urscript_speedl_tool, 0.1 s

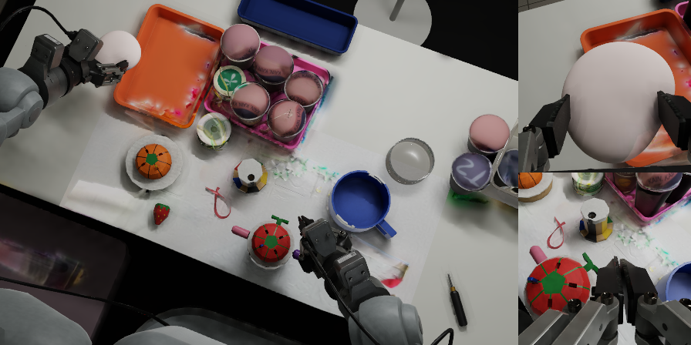R 77 1141 146, -31 73 61, 88 -3 48, 6. L -279 1179 476, 37 76 54, 82 2 -57, 63. Camera 1317, 0 98 20, 100 0 0

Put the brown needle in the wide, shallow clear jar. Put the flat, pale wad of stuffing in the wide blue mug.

speedl(in_tool([0.002, 0.039, 0.003, -0.05, 0.00, 0.01]), a=5) # right
rq_move(255) # right
speedl(in_tool([0.013, 0.059, -0.012, -0.08, 0.05, 0.06]), a=5) # left
rq_move(197) # left
